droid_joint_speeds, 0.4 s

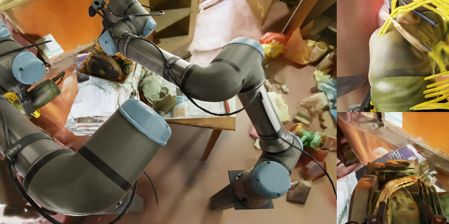R joints -40 -134 -50 -55 102 -17, 647 335 284, 20 53 -82, 94 -34 0, 48. L joints -38 -71 -113 -82 106 -72, 273 564 298, -18 25 -95, 82 57 0, 77. Camera -124 36 931, 49 0 -87, -3 -100 -2

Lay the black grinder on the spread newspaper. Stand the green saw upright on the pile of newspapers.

[-0.02, -0.03, 0.01, 0.01, 0.00, -0.01, 0.00, 0.00, 0.00, 0.00, 0.00, 0.00, 0.00, 0.58]
